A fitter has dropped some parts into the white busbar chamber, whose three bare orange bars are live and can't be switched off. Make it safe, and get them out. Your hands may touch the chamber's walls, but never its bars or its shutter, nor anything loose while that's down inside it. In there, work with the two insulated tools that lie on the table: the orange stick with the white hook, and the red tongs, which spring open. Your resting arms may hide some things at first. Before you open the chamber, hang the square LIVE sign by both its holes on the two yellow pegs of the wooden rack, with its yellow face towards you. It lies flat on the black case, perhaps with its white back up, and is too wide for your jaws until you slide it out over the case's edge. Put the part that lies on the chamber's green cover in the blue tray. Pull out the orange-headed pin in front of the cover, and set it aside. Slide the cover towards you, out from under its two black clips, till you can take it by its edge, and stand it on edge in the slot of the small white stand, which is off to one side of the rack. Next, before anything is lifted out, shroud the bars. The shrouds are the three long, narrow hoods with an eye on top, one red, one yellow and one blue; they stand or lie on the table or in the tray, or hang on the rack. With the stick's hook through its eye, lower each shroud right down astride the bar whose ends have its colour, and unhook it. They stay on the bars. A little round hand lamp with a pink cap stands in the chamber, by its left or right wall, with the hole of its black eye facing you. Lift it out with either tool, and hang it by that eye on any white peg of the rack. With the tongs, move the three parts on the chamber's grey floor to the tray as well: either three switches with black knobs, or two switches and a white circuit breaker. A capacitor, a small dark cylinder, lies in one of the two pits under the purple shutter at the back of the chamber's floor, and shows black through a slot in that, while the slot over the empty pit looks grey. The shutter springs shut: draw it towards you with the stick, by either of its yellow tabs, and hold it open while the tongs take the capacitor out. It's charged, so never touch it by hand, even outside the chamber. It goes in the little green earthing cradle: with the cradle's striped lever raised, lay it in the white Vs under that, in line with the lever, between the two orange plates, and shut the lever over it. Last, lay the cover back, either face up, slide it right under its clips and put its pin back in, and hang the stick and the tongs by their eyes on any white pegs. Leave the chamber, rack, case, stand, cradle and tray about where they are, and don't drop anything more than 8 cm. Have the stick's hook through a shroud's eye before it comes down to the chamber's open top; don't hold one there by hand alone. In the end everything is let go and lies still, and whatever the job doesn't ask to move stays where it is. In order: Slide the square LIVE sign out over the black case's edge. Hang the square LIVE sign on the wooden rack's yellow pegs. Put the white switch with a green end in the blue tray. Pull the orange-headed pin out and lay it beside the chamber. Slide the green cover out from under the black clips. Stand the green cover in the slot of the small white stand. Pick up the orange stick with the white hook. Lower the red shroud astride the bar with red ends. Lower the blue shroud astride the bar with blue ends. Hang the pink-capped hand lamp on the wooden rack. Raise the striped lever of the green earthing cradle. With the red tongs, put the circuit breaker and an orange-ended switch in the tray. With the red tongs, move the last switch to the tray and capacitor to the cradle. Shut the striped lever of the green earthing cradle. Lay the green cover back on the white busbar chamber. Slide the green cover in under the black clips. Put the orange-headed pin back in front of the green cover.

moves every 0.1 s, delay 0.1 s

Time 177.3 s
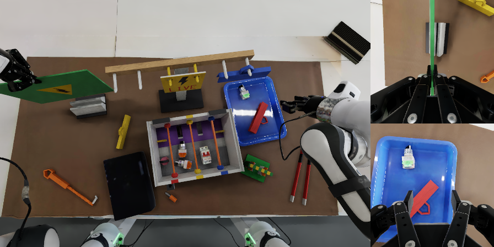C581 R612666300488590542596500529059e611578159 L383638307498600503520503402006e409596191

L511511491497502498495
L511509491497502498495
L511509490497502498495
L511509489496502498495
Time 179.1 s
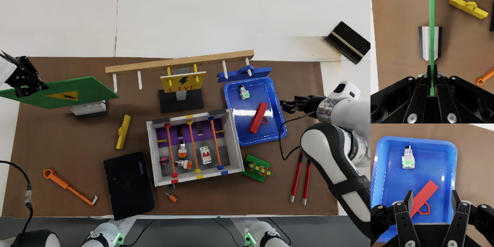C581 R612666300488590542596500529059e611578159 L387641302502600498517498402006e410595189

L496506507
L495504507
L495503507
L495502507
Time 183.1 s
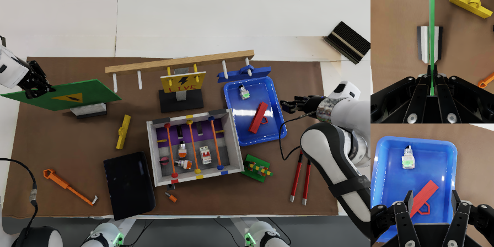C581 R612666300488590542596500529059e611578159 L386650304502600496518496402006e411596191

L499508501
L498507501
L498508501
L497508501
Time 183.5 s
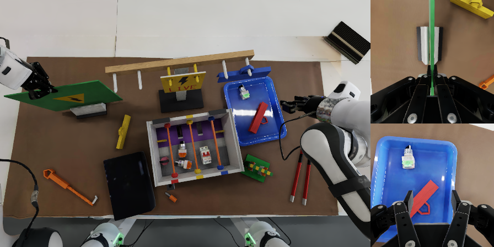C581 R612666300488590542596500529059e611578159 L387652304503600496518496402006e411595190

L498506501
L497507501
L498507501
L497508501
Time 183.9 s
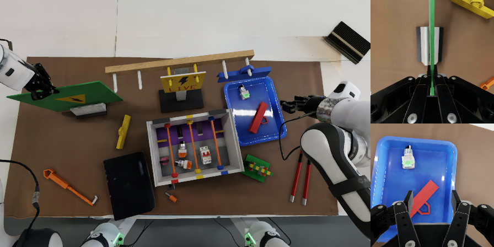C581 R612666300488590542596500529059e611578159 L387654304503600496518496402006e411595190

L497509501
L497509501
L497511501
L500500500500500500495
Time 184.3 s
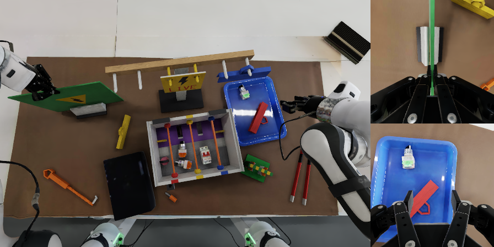C581 R612666300488590542596500529059e611578159 L386655303503600497518496402006e411595189

hold
hold
hold
L500500500500500500540
L500500500500500500540
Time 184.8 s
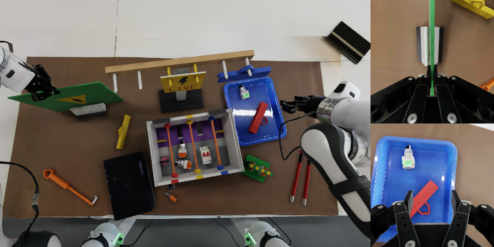C581 R612666300488590542596500529059e611578159 L386655303504600497518496402006e411594189

L500500500500500500539
L500500501500500500525
L500500501500500500511
hold
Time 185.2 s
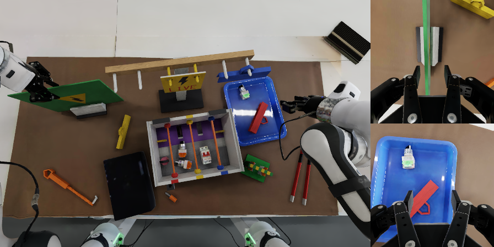C581 R612666300488590542596500529059e611578159 L386655303504600497518496402045e411594189

hold
hold
hold
hold
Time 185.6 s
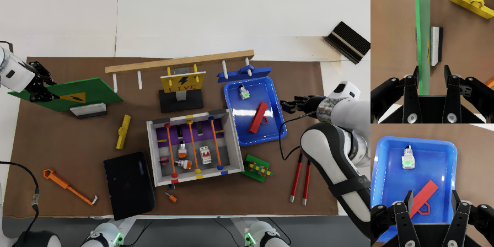C581 R612666300488590542596500529059e611578159 L387655303504600497518496402045e411594189

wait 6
L499486501
L499472502
L495462495498495501505
L491457489496489502505
L488477478493480503505
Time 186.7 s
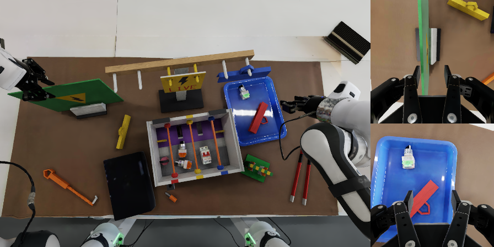C581 R612666300488590542596500529059e611578159 L387647302505600496519495402048e410594189

L486497470491474504500
L485514463489470505500
L486521457488468506500
L486522450487468506500
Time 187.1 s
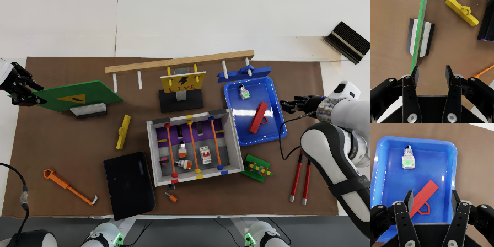C581 R612666300488590542596500529059e611578159 L383645293505599487545486412050e410593188

L486520446487468506500
L486519443487468505500
L486519442487468505500
L487519442487468505500
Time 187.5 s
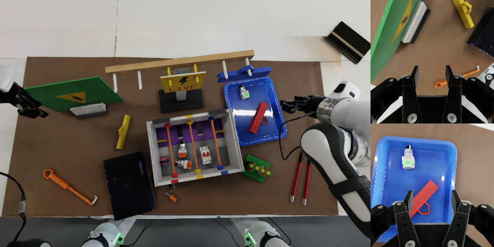C581 R612666300488590542596500529059e611578159 L379651280508597476571478433050e410590184

L487520442487468506500
L488522443487469506500
L489524443487469506500
L489527443487469506500e486482467
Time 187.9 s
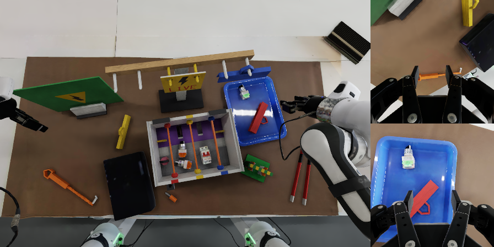C581 R612666300488590542596500529059e611578159 L376656267514594468589473462050e408587178

L489529443487469506500e484483467
L489532444488469505500
L488535446489469505500
L488539447489469506500
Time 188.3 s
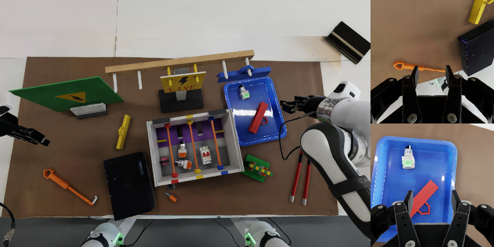C581 R612666300488590542596500529059e611578159 L373665252524589461596473496050e405584173

L488541446489470506500
L489543446488470506500
L489544447488470506500
L490544448488469506500
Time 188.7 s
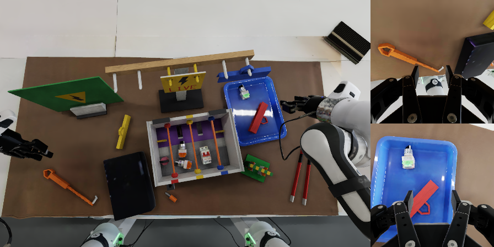C581 R612666300488590542596500529059e611578159 L369675240532585458594477525050e402582169

L491544449489469506500
L492543450489468505500
L494543451490468505500
L496539455491470504500
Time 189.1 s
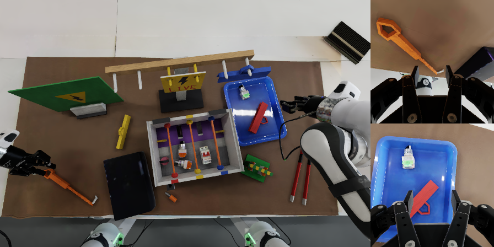C581 R612666300488590542596500529059e611578159 L365688226540581458583487555050e400581166

L498537459492472503500
L500530467493476503500
L501524474494480503500
L502518481496484502500
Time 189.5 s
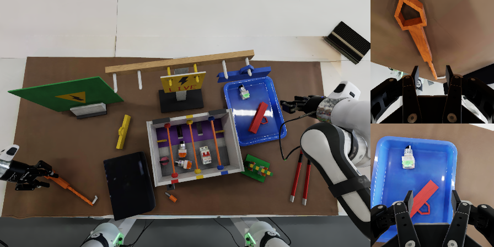C581 R612666300488590542596500529059e611578159 L362699213549578462564496576050e397581165

L502515486497487502500
L502512490498490502500
L502510491498492502500
L502508494499494502500
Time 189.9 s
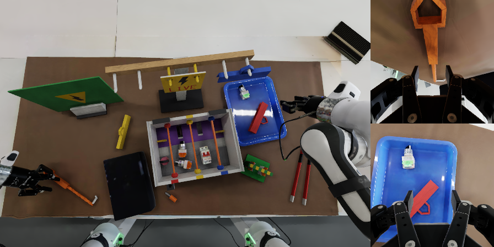C581 R612666300488590542596500529059e611578159 L362702210552578465557499582050e396581164

L502506496499496502500
L502505497500496502500
L502504498500497502500
L502504498500497502500
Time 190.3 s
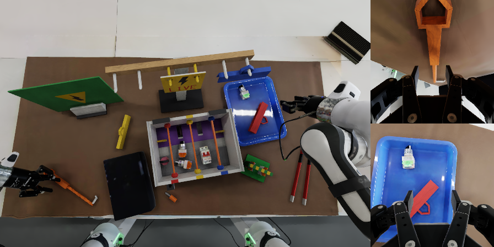C581 R612666300488590542596500529059e611578159 L362703209552578465556499583050e396581164

L502504498500497501500
L503503498
L503501498
L502499499
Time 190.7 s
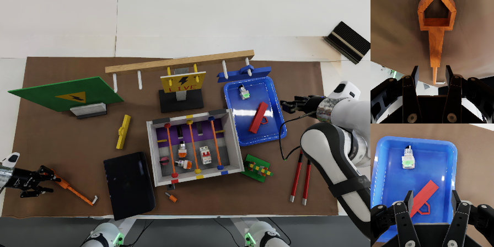C581 R612666300488590542596500529059e611578159 L362704209552578466554501584050e396581164

L502498500
L501498501
hold
hold
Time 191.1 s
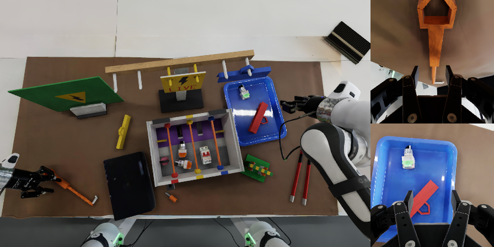C581 R612666300488590542596500529059e611578159 L362704209553578467553499585050e396580163

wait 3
L499504499
L499507499
L499508499
L498510500
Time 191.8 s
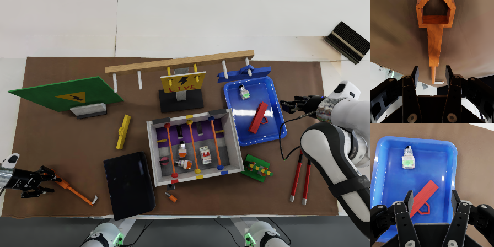C581 R612666300488590542596500529059e611578159 L363704209553578467553499585050e396580162

L498512500
L498512501
L497513501
L497515501
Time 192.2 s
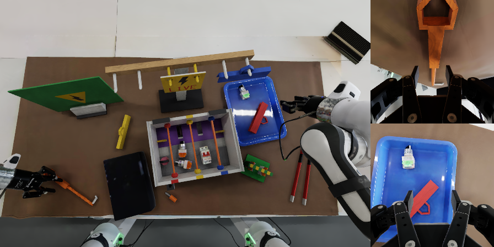C581 R612666300488590542596500529059e611578159 L363705209553579468553499585050e396580163

L496515501
L496516501
L496517501499503500500
L495515500499503500500
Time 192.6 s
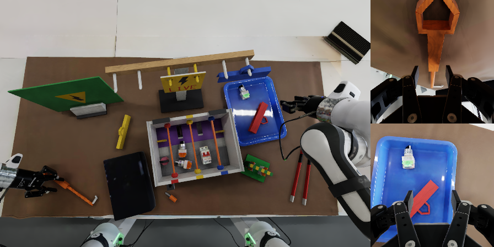C581 R612666300488590542596500529059e611578159 L363707209553579468552500586050e396581164

L495515500499503500500
L495515500500503499500
L495515500500503499500
L495515500
